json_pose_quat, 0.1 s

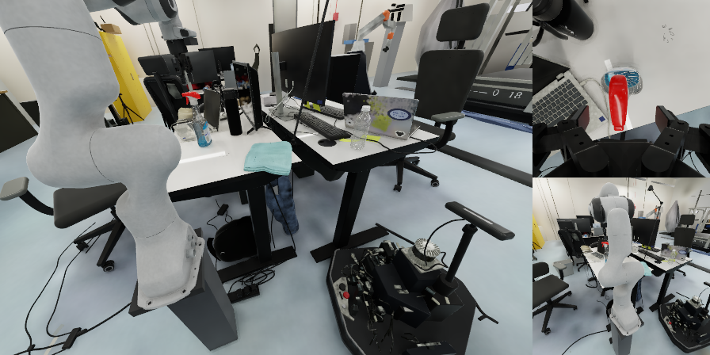R 613 -140 321, 1 -2 -100, -94 33 -2, 75. Camera -409 -209 413, 79 -20 -57, -30 -95 -8
{"arm": {"position": [0.613, -0.140, 0.321], "rotation": [0.001, -0.577, 0.816, -0.010], "gripper": 0.075}}

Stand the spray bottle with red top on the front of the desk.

{"arm": {"position": [0.614, -0.139, 0.318], "rotation": [-0.001, -0.572, 0.820, -0.002]}}
